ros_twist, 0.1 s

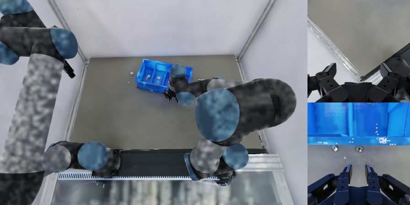R 366 -79 52, 1 0 -100, -26 -97 0, 28. L 314 409 415, 1 -2 -100, -64 -77 1, 85. Camera -150 12 967, 48 3 -88, 0 -100 -4

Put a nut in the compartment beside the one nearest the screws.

right_twist: {linear: {x: 0.010, y: -0.005, z: -0.008}, angular: {x: 0.00, y: 0.00, z: 0.00}}
right_gripper: {position: 0.028}
left_twist: {linear: {x: 0.000, y: 0.000, z: 0.000}, angular: {x: 0.00, y: 0.00, z: 0.00}}
left_gripper: {position: 0.085}
